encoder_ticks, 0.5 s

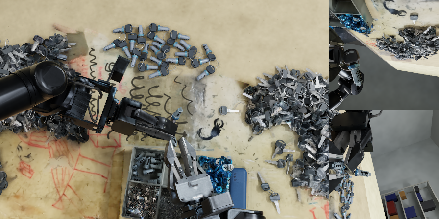R joints -28 -40 100 -115 -29 -34 -69, 318 -3 172, 94 35 -2, 32 -89 -31, 23. L joints -75 42 -109 -81 144 54 -25, 350 17 171, -23 -94 -25, 11 -28 95, 25. Camera 154 14 1073, 26 1 -96, 5 -100 0
1728,1589,3182,737,1719,1664,1268,23,1191,2524,813,1129,3681,2659,1763,25

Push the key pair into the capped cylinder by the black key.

1798,1489,3186,655,1800,1651,1261,24,1177,2526,803,1127,3719,2657,1826,0
